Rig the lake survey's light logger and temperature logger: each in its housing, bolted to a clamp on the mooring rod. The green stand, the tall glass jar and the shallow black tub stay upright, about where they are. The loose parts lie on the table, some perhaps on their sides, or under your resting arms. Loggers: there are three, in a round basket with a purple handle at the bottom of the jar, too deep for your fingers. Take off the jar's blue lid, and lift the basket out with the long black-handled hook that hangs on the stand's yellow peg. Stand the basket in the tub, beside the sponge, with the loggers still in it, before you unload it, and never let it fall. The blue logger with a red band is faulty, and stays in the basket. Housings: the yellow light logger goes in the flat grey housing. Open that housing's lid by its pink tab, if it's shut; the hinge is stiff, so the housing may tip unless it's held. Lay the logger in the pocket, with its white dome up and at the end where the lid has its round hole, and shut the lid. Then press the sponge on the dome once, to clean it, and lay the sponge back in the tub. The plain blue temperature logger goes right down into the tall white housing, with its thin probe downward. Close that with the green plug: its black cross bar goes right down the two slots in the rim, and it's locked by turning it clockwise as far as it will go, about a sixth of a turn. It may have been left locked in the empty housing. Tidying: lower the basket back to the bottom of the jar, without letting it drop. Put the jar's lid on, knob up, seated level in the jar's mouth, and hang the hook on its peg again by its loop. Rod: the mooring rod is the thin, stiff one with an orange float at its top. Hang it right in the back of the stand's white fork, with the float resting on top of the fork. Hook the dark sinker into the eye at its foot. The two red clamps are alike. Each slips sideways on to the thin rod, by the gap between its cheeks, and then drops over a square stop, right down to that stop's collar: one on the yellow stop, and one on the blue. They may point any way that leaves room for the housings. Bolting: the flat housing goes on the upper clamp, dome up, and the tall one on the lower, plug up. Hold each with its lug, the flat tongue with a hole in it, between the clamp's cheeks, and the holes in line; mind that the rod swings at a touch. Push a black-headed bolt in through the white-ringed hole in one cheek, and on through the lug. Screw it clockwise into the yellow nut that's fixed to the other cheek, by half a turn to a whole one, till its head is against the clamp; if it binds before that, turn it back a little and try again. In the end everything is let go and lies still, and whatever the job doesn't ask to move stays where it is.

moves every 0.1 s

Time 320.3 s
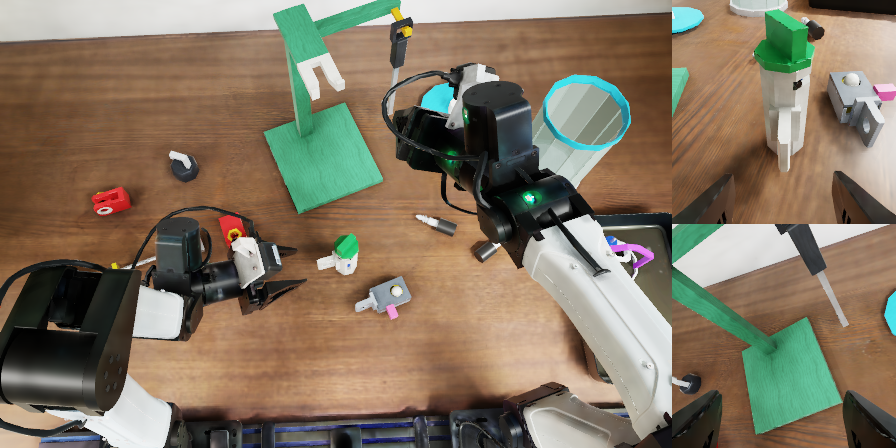C569 R527663347464555576589544510060 L485708309590535527529501404049

R508504524521489484500
R506506527520490483500
R505512530518491482500
R504518534517492481500
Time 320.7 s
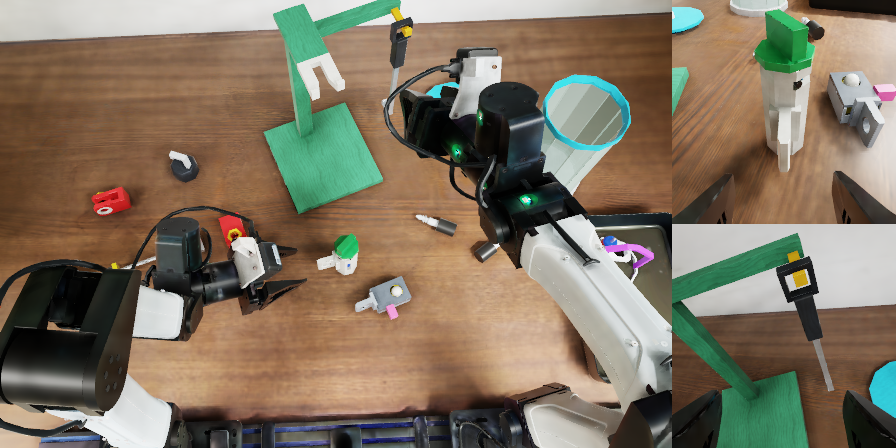C569 R530660356465538586593527526060 L485708309590535527529500404049

R503520535516492481500
R501519524510494485500
R500518522508495486500
R499513522508495488500
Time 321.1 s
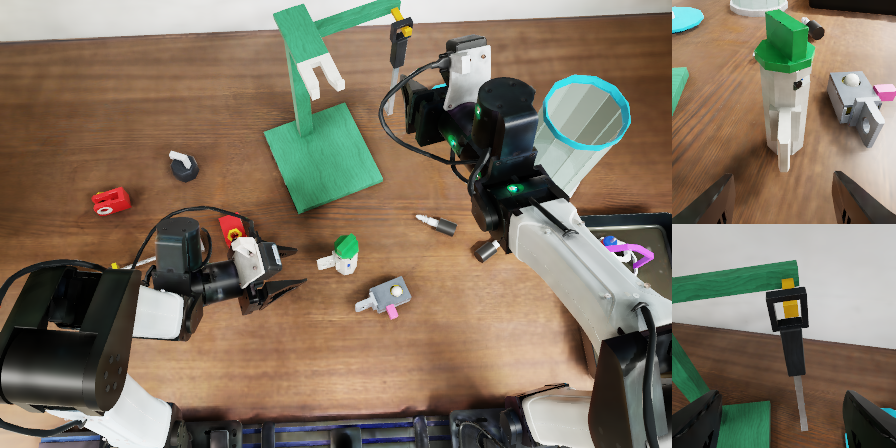C569 R531662364465529589594511533060 L485708309590535527529500404049

R500513525508496488500
R500511518505497491500
R497507516504497494500
R495503516503498496500
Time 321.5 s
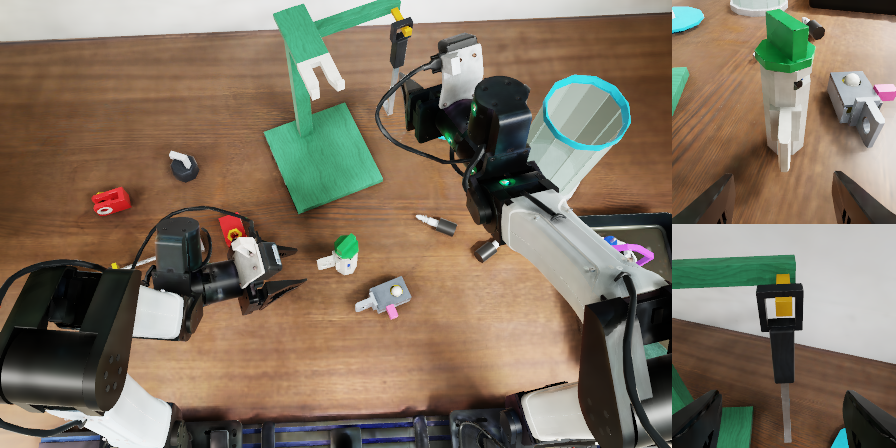C569 R531666368465528589594503535060 L485708309590535527529500404049

R494504517502498497500
R494502518502498498500
R494498518503498499500
R493498518503498499500
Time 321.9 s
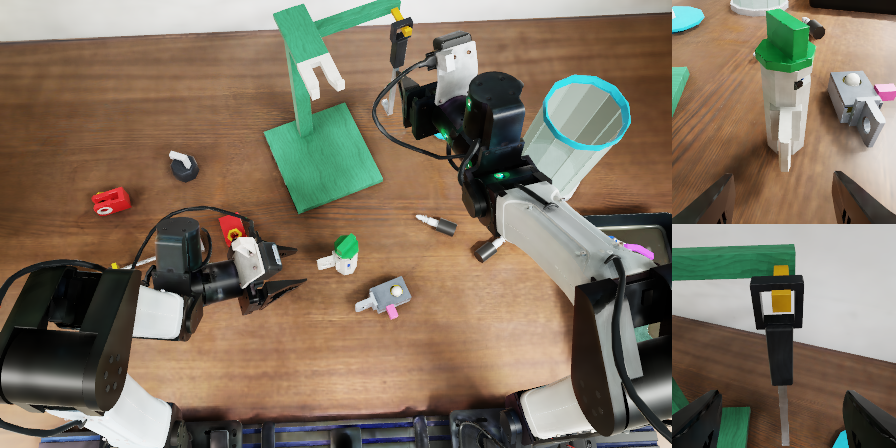C569 R530668371465529589593502535060 L485708309590535527529500404049

R493499517503498499500
R494499515503498499500
R495498512503498499500
R495497510503498499500
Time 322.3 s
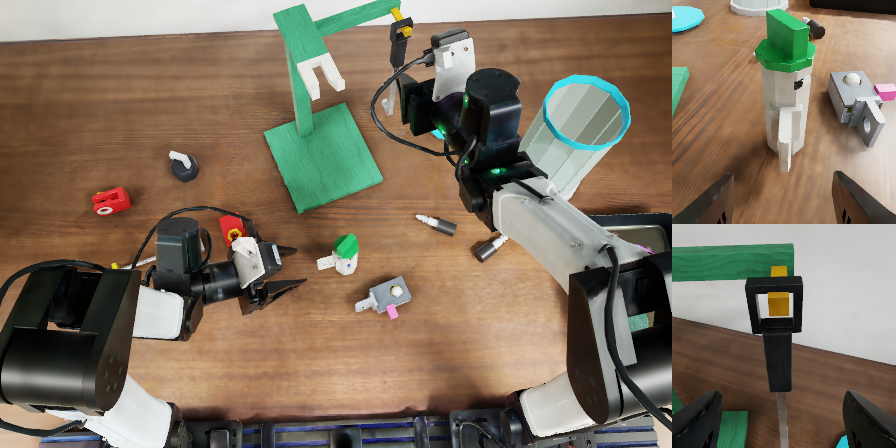C569 R530669372465529589593502535060 L485708309590535528529500404049

R495496510503498499500
R496497510502498499500
R496497510502498499500
R497498507
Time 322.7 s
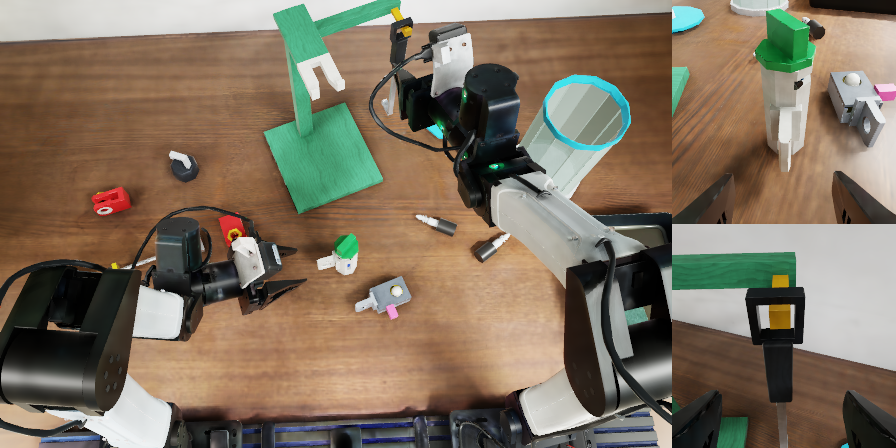C569 R529668374465528589593502536060 L485708309590535528529500404049

R498499504
R499499502
hold
hold
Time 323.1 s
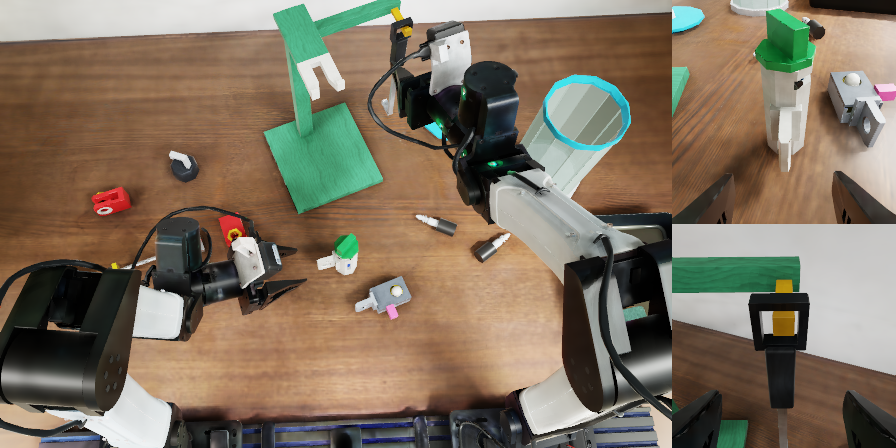C569 R529668375464527589593501537060 L485708309590535528529500404049

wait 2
R496508507
R493513512499500499500
R493519513497500499500
R492513512498500499500
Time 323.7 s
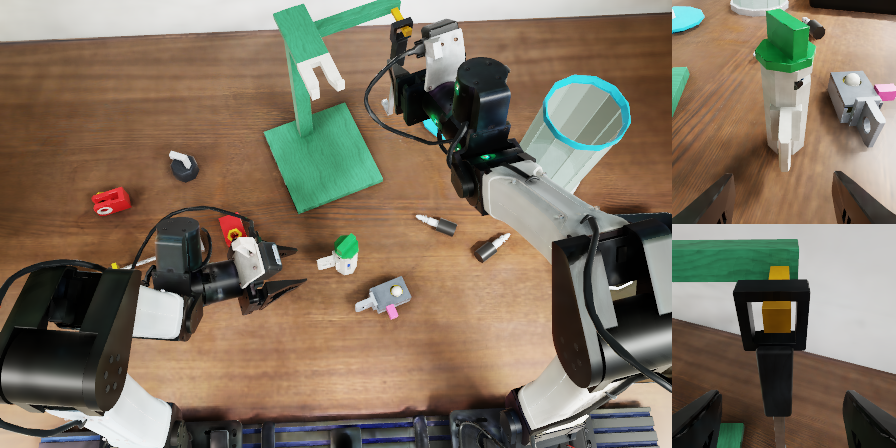C569 R528672379464529589593501537060 L485708309590535528529500404049

R491504511501500500500
R491498510
R493499506
R495501505
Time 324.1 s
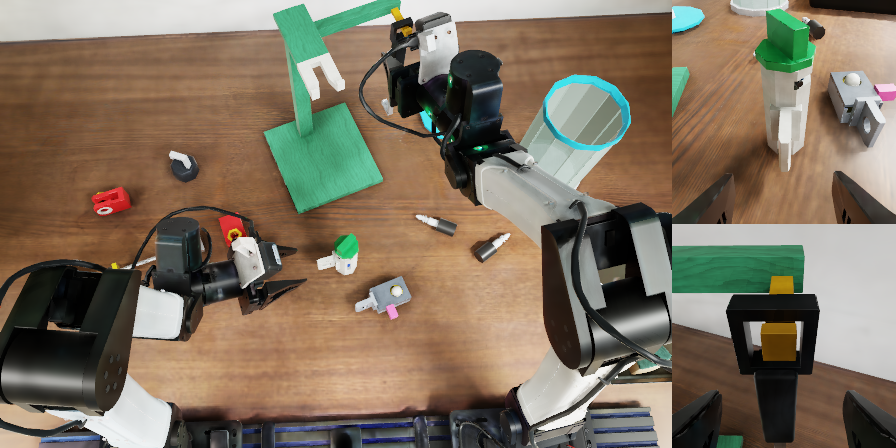C569 R526672382463527589592501538060 L485708309590535528529500404049

R495502505
R494504506
R494504507
R494504505
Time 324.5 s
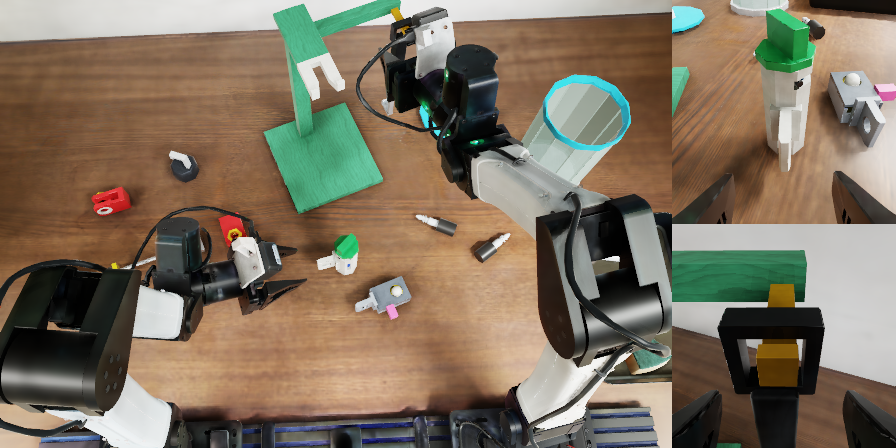C569 R525672385463527589592501538060 L485708309590535528529500404049

R496503502
R497503500
R498503500
R498503500
R498503499
R498503499
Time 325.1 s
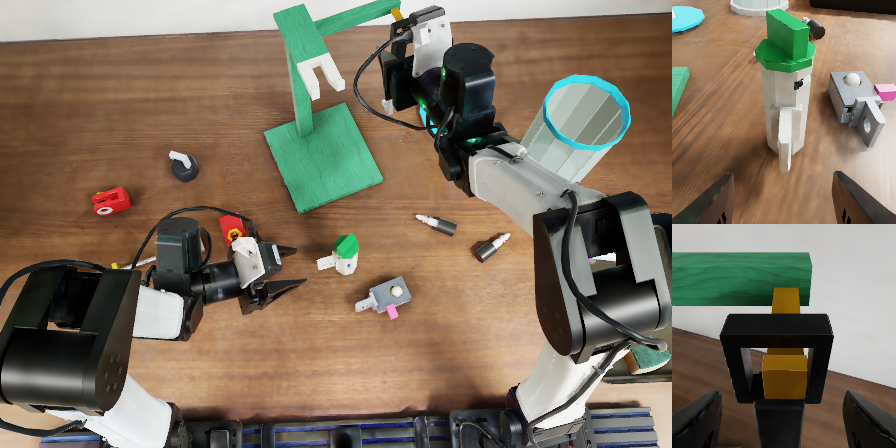C569 R524672385463527589592500538060 L485708309590535528529500404049

R499503499
R500502500
R500503500
R500502500
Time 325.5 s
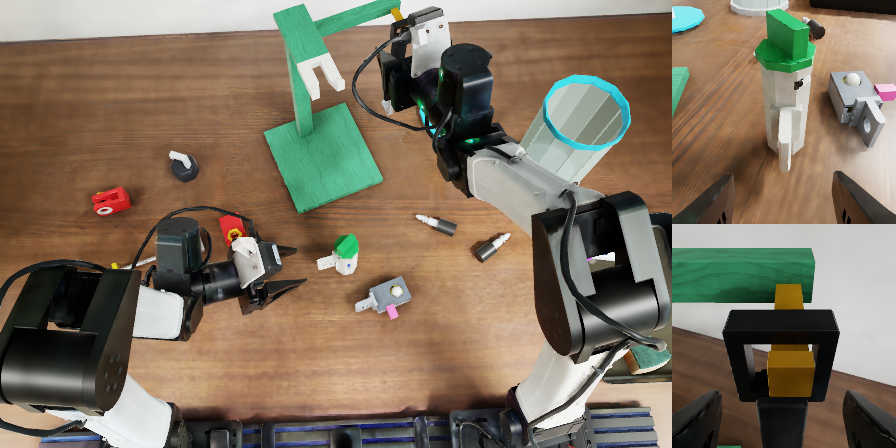C569 R524673385464527589593500538060 L485708309590535528529500404049

hold
hold
hold
R500500499500500500460
R500500499500500500460
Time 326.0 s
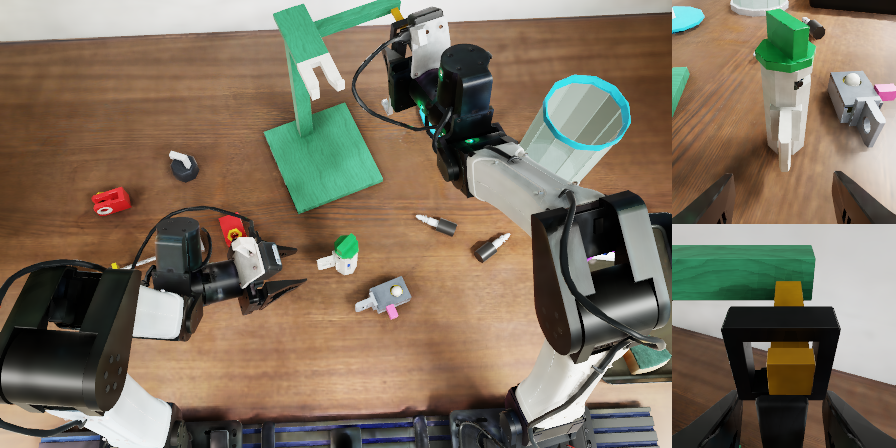C569 R524673385464528589593500538031 L485708309590535528529500404049

R500500499500500500461
R500499499500500500479
R500500499500500500483
R500500500500500500484
R500500499500500500484
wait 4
R500492500501500500490
R500484500502500501490
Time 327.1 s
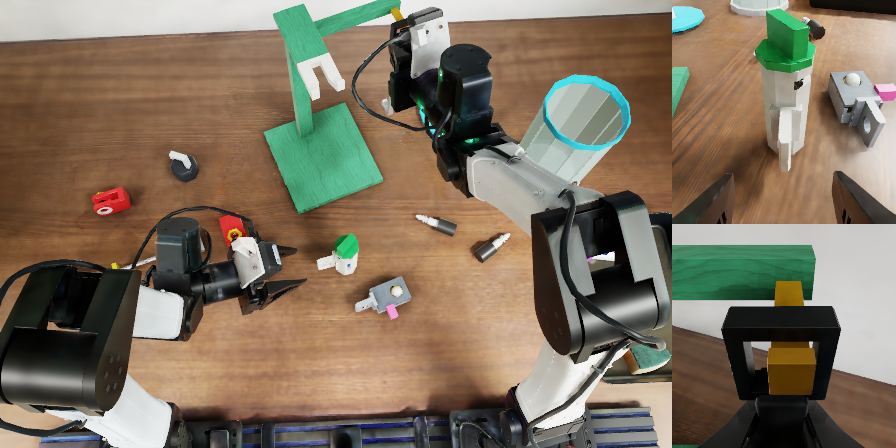C569 R524673385464528589593500537018 L485708309590535528529500404049

R501486498501500500490
R502488496
R503489494501500500490
R503490494
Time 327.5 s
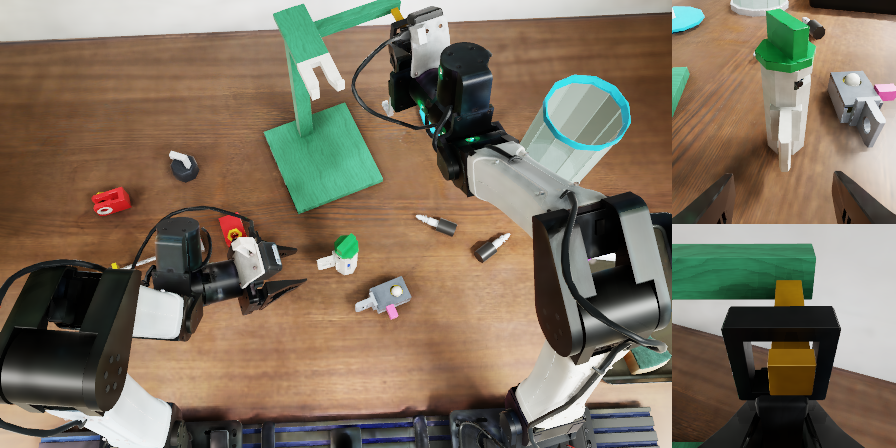C569 R524673385464529589593500537018 L485708309590535528529500404049

R503489495
R503489495
R503490495
R503490495
R503490495
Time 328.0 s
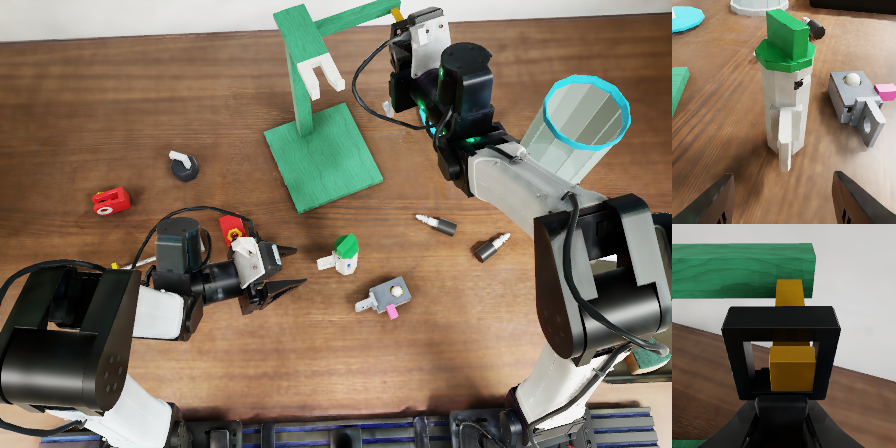C569 R524672384464529589593500537018 L485708309590535528529500404049

R502490496
R502493498
R502498499
hold
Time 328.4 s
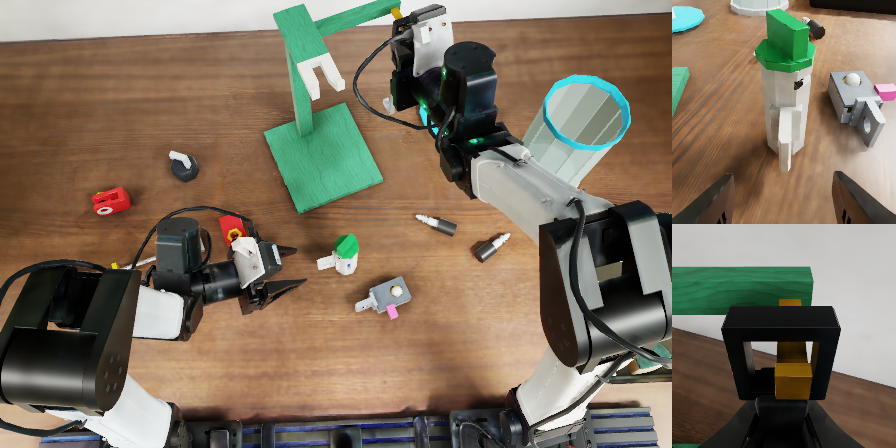C569 R524670383464528589593500537018 L485708309590535528529500404049

hold
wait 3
R501499499
R502499498
R502499498
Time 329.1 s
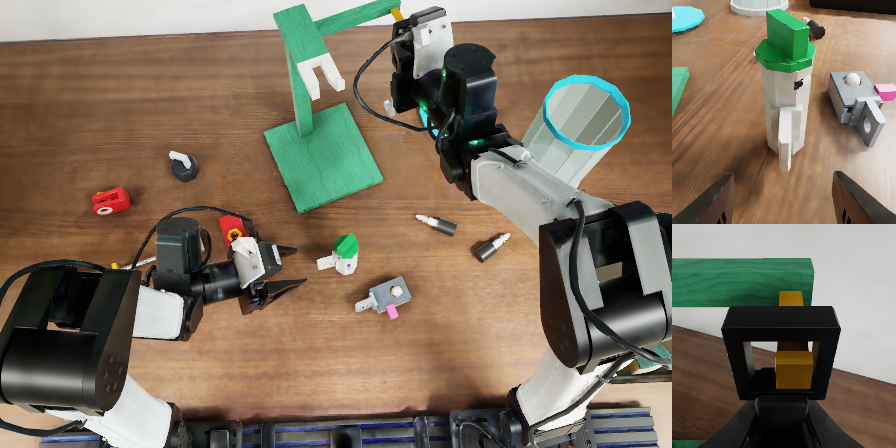C569 R525671383464528589593500537018 L485708309590535528529500404049

R502498499
R502498500
R502498500
R501498500
R501499500
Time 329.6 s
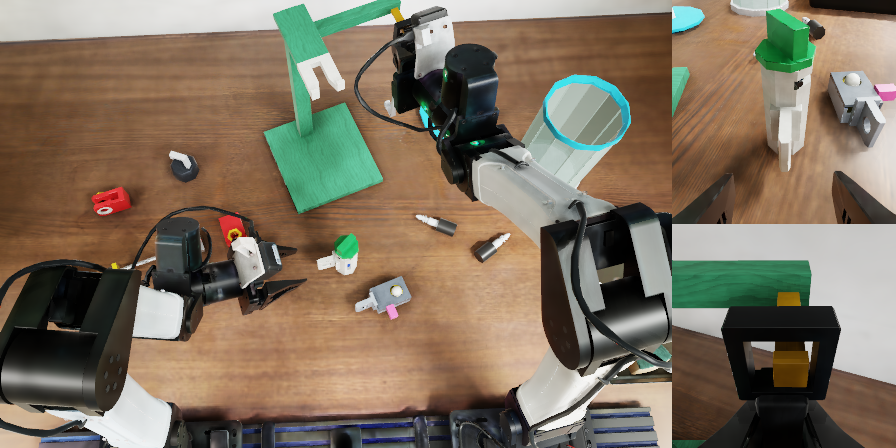C569 R525670383464528589593500537018 L485708309590535528529500404049

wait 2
R501500500
R503500499
R503499498
R503498498
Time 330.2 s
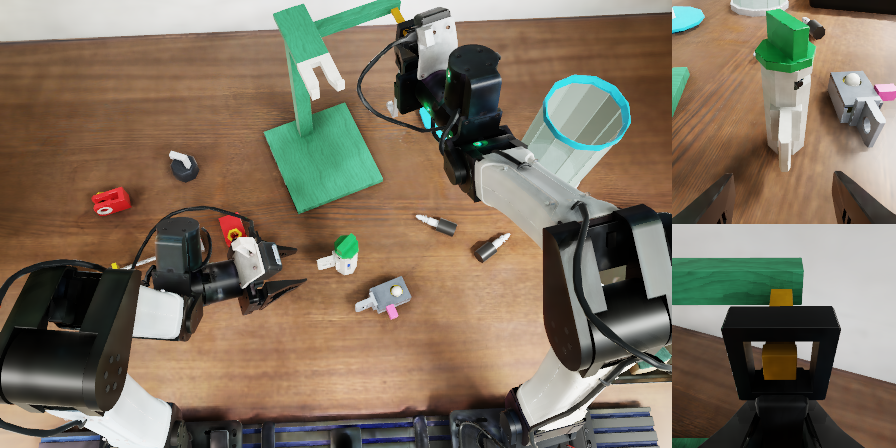C569 R526670382464528589593500537018 L485708309590535528529500404049

R502498497
R502499495
R502500494
R502500494
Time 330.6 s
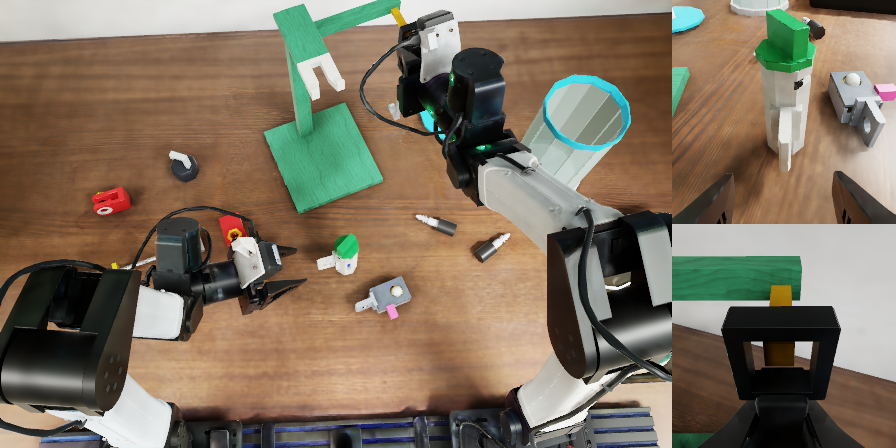C569 R527670381464528589593500537018 L485708309590535528529500404049

R502500495
R502499495
R502499497
R501498499
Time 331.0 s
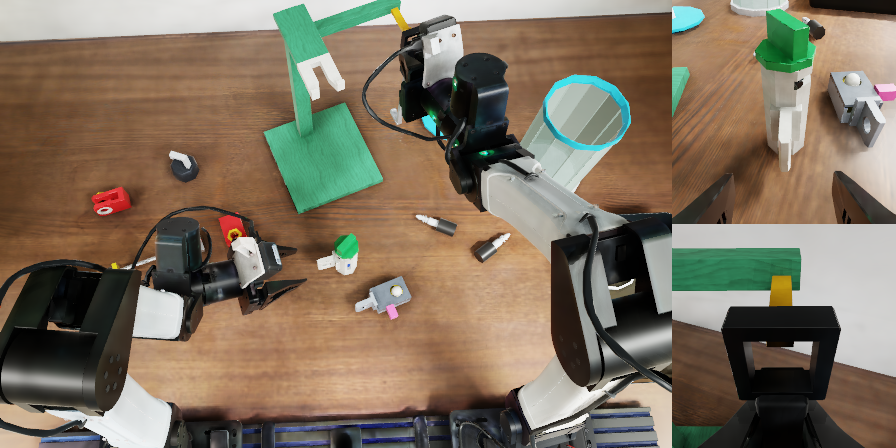C569 R527670379464529589593500537018 L485708309590535528529500404049

hold
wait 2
R502499495
R504499489
R505500484
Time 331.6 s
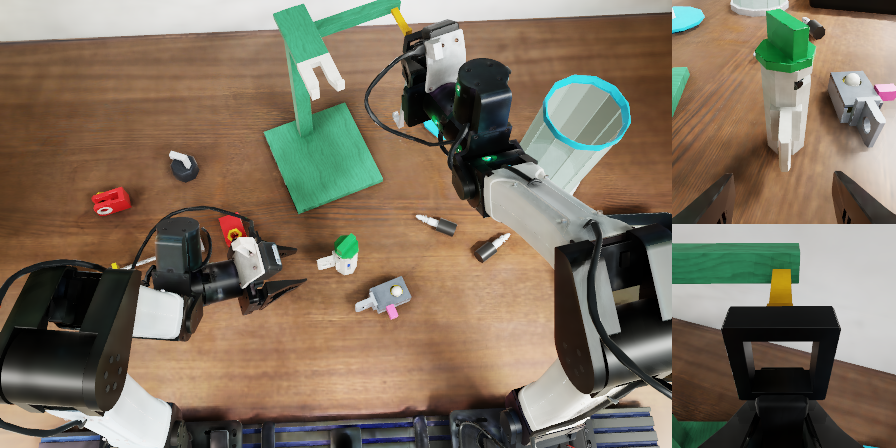C569 R528670377464528589593500537018 L485708309590535528529500404049

R506498484
R512497478
R519497472499500499490
R523495469499500498490
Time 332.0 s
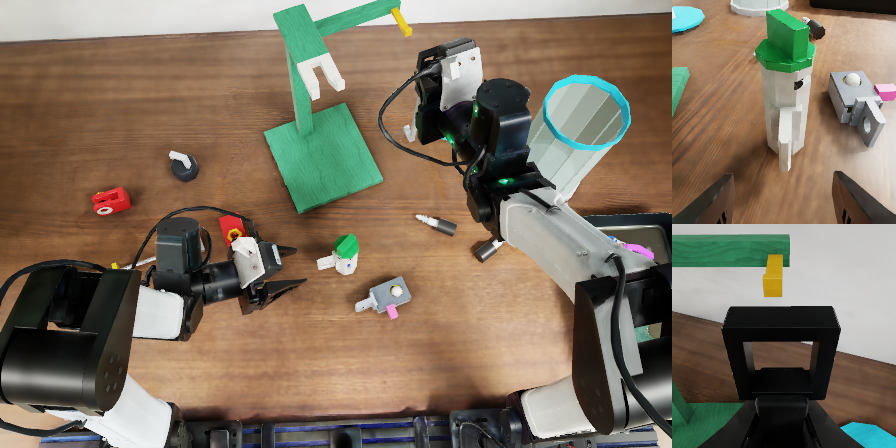C569 R533669368465528589593500537018 L485708309590535528529500404049

R524493468
R523494469498499498490
R523496468497498498490
R514498479498498498490
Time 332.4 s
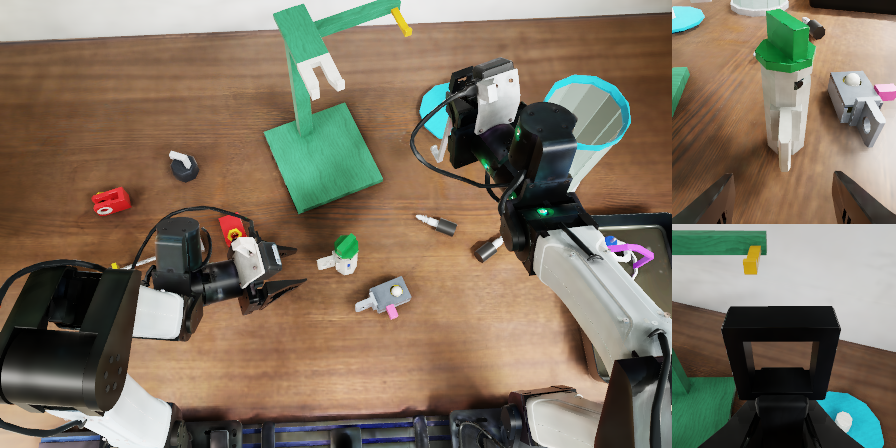C569 R543665357467530589594499535018 L485708309590535528529500404049

R514496479
R517498477497499498490
R524496471497500498490
R515493481
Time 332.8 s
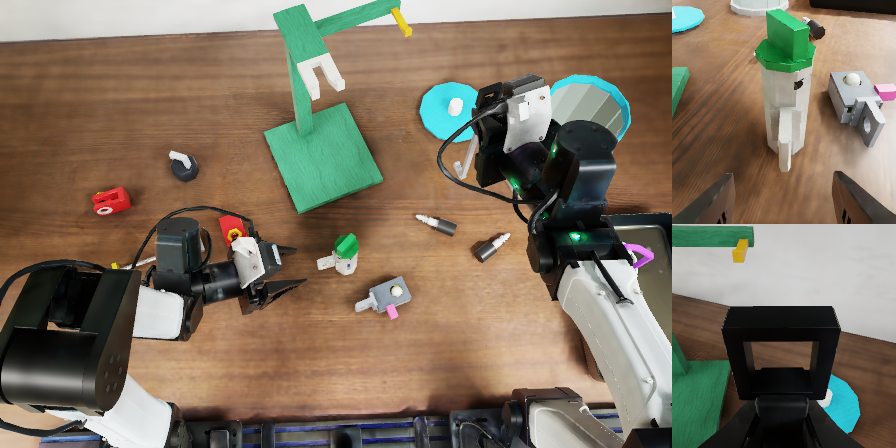C569 R550662349468531590594497534018 L485708309590535528529500404049

R515492482499500499490
R518495480496500499490
R525491476497502499490
R516489484
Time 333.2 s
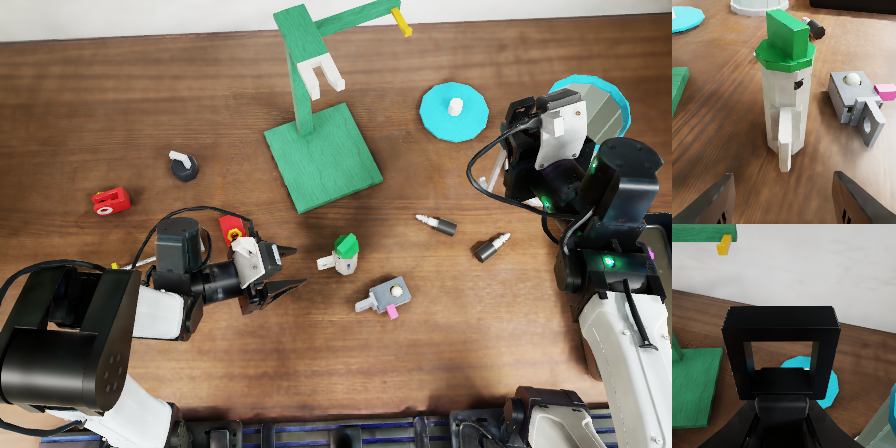C569 R558659341472534590595497531018 L485708309590535528529500404049

R515486485500500499490
R519488484498501500490
R526479481499503500490
R516475489
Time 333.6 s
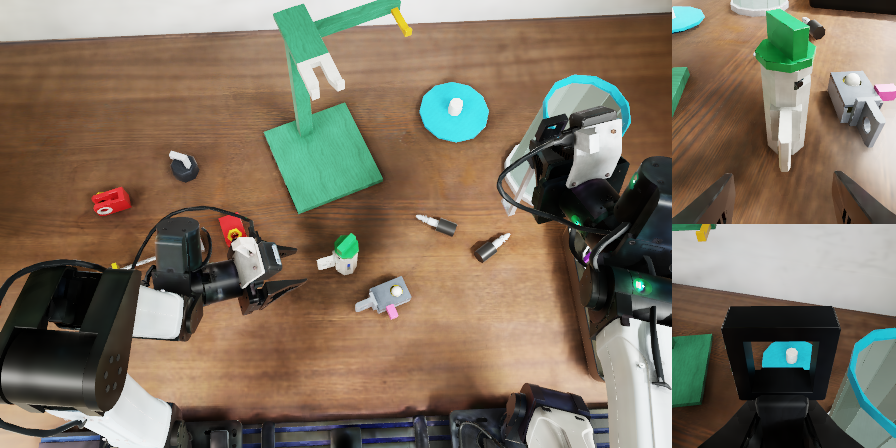C569 R566657334477537590597499526018 L485708309590535528529500404049

R516470490504500499490
R521473488502502499490
R528470484502504499490
R517472490503501499490
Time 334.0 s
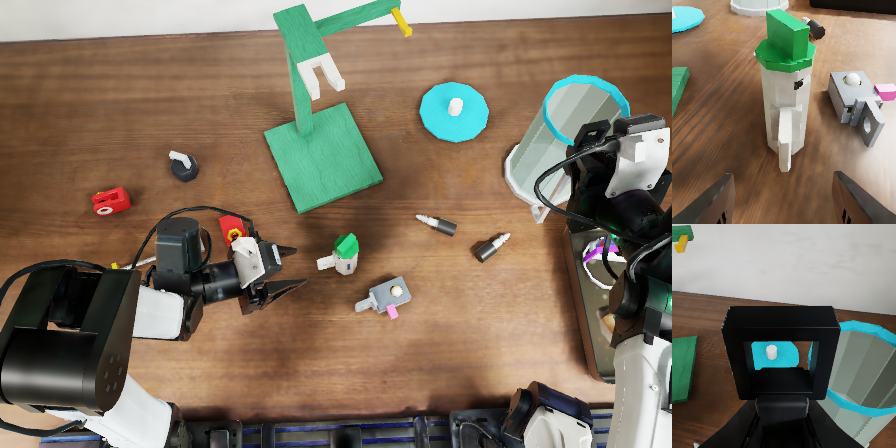C569 R575652328483537591598499519018 L485708309590535528529500404049

R517473490503501499490
R522476488502502500490
R529474485502505500490
R518476490503502499490
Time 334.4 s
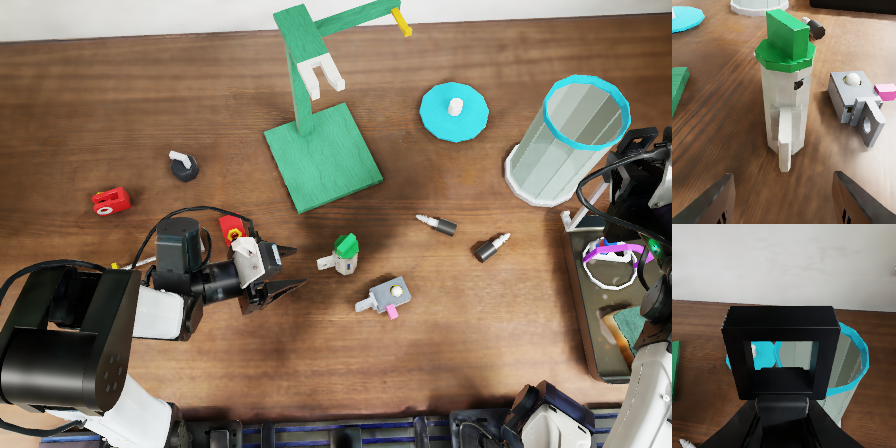C569 R584647323490537592599500511018 L485708309590535528529500404049

R518479489504502499490
R524483486503504500490
R532484482503506500490
R520484489503503500490
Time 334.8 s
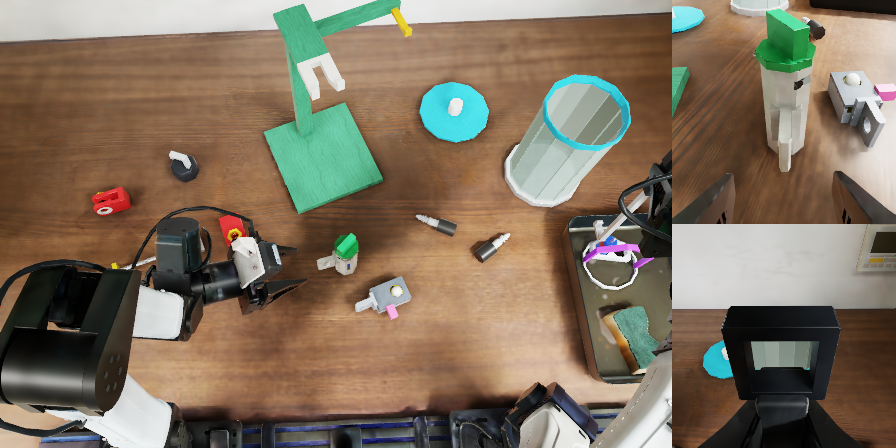C569 R594644316499535594600500501018 L485708309590535528529500404049

R519490489504502500490
R524496486503504501490
R531501481503507501490
R520503488502503501490
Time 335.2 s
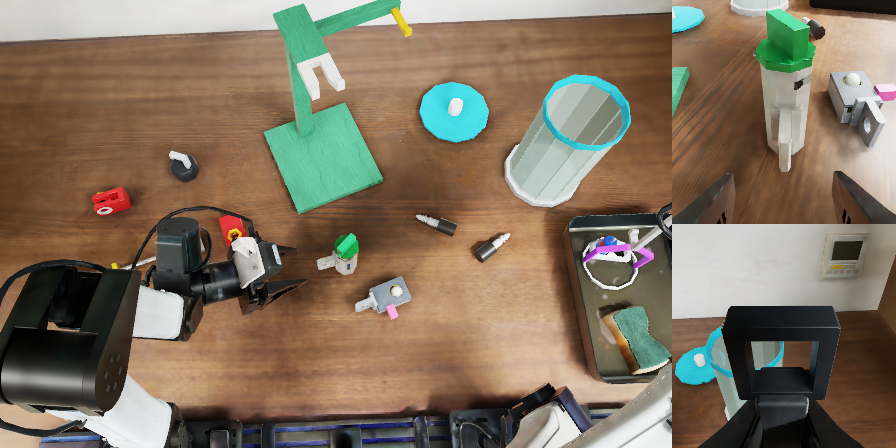C569 R603641310509530595600497491018 L485708309590535528529500404049

R517511489502502503490
R517516490502502503490
R519518488502503504490
R516515491501502503490
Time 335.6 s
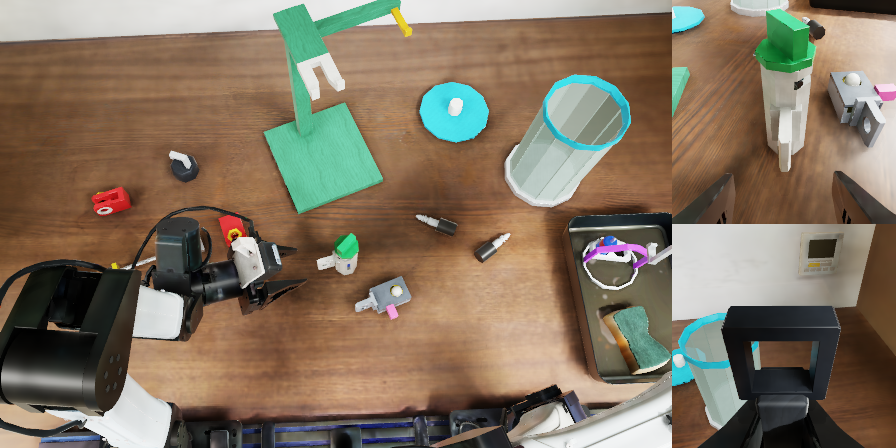C569 R609645305515528595599497485018 L485708309590535528529500404049

R510511495501500503490
R506514499501498503490
R503516501500498504490
R502518502500498505490
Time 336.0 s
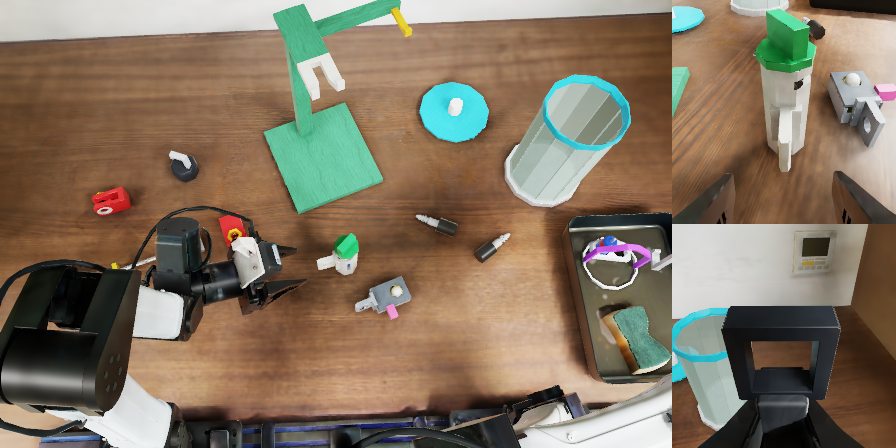C569 R610647304516527595599497484018 L485708309590535528529500404049

R502515502500498504490
R502514502500499504490
R502513502499499504490
R501514502499499504490
